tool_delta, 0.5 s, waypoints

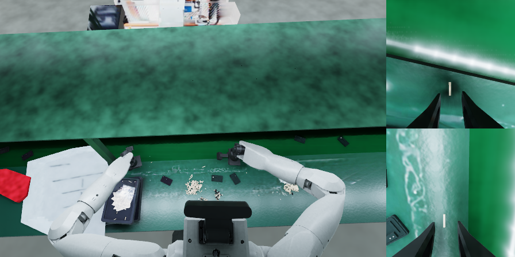R 201 1353 478, -15 99 2, 1 -1 100, 30. L -389 1367 461, -3 99 13, 96 -1 28, 28. Camera 1387, -2 88 47, 100 2 0

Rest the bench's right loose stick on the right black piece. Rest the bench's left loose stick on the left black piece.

R496497503501500501501 L507498494500501500501
